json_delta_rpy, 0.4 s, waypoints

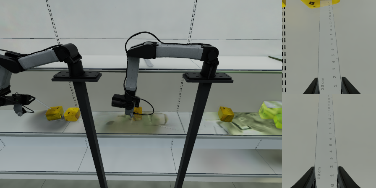R 197 61 -249, 93 -6 -36, 11 99 12, 27. L 193 770 -252, 88 -9 -46, 11 99 1, 27. Camera -614 -1 255, 87 1 -50, 1 -100 0

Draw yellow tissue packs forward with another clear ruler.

{"right": {"position": {"x": 42.3, "y": 1.3, "z": -9.0}, "rotation": {"roll": -11.8, "pitch": -2.2, "yaw": 2.5}, "grip": 0.17}, "left": {"position": {"x": 52.1, "y": 1.0, "z": -8.7}, "rotation": {"roll": -7.9, "pitch": -8.4, "yaw": 2.9}, "grip": 0.16}}
